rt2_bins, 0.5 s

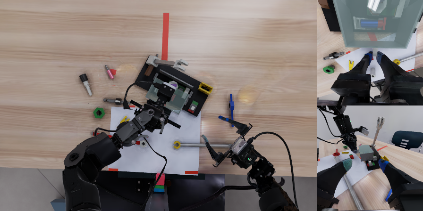R 241 -142 109, 64 77 -4, 77 -64 -1, 69. L 280 22 51, 12 -11 -99, -42 -90 5, 10. Camera 222 20 1209, 7 0 -100, 4 -100 0

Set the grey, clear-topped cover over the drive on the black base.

0 128 128 128 128 128 128 64 128 126 124 137 124 127 255
